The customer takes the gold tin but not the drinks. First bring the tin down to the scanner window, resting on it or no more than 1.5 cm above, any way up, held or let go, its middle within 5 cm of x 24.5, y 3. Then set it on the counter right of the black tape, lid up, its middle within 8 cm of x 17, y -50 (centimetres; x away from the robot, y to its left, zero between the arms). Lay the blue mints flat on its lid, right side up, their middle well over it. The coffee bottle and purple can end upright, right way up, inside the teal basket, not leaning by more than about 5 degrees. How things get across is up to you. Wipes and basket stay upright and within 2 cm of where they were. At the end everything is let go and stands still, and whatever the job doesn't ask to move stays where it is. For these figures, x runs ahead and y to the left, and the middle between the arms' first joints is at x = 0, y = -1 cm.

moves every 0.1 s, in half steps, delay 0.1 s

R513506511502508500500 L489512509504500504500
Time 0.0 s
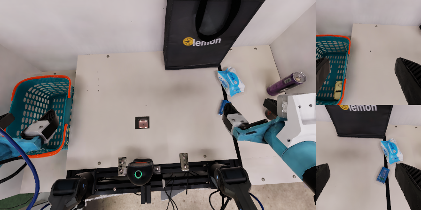C573 R560595280493565575599497512093 L419592273498562578600496506092

R527512522506514500500 L477524520507498511500
R552520536498526502500 L451556541489498509500
R573524547490536501500 L430580559474500506500
R593534552486540503500 L414608562458502499493
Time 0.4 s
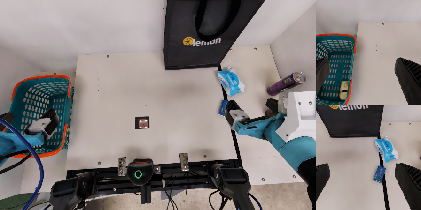C573 R565598283500567574600498502093 L413599276492565576600501509092

R607540553484546505500 L406626556452504495493
R619540544488548505500 L403638538453504489492
R624544536490548505500 L404644524453504485500
R629546521492548505500 L413652510453506479495
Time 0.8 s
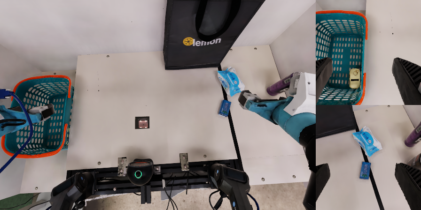C573 R585607291519576563596499473093 L395623284497586550600499508083

R630552511492548505500 L420650499458506475500
R629558497489548507500 L429654487462506469495
R627562489489548507500 L437654480464506464500
R620558476492546505500 L452656475469506460500
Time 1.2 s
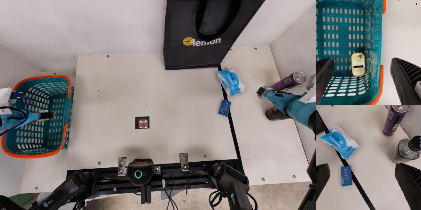C573 R605618291529581550586501448093 L382650281514596526598484508077

R616556468492544505500 L462658469471504458500
R601548463494536504500 L480644473477502460500
R587542464494532504500 L490630477480502463500
R564532470496524502500 L499596488486500473500
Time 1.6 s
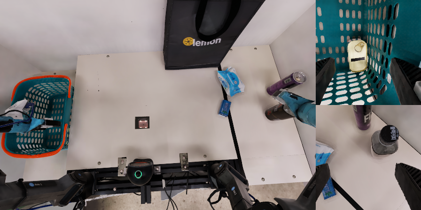C573 R619626286535585540574501433093 L378673276534593510593465510077

R550524477496518502500 L502570494489500479500
R533514486498510500500 L502536502497500490500
R521506491500506498500 L500514506
R514500497 L500502506
